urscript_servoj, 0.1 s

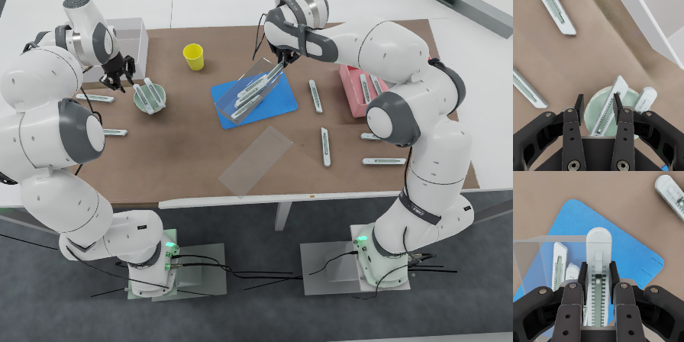R joints 16 28 12 -83 -5 111 71, 620 -89 129, 0 1 -100, -66 -75 -1, 22. L joints 4 7 -1 -116 1 122 -46, 563 484 104, -3 2 -100, 78 -63 -4, 41. Camera -156 20 1026, 37 0 -93, -4 -100 -2
servoj([0.2716, 0.4958, 0.2155, -1.4487, -0.0917, 1.9290, 1.2440]) # right
rq_move(190) # right
servoj([0.0694, 0.1231, -0.0139, -2.0237, 0.0239, 2.1229, -0.7942]) # left
rq_move(136) # left

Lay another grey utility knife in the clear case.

servoj([0.3523, 0.6261, 0.2046, -1.2399, -0.1044, 1.8339, 1.4205]) # right
rq_move(255) # right
servoj([0.1056, 0.1644, 0.0290, -1.9839, -0.0107, 2.1465, -0.9050]) # left
